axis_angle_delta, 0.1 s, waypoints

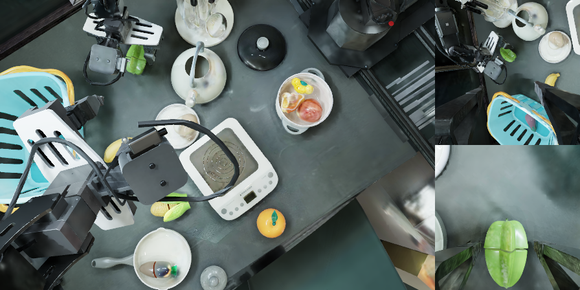R 220 -14 27, -16 17 -97, 74 67 -1, 62. L 19 66 312, 50 -47 -73, -78 12 -61, 60. Camera -125 3 703, 11 -8 -99, -58 -82 0

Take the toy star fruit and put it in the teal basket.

right position: -0.3 -0.2 -0.8; rotation: -0.39 0.91 -0.12 0.5; gripper: 6.2
left position: 0.0 0.0 -0.1; rotation: -0.10 -0.40 0.91 0.3; gripper: 6.0
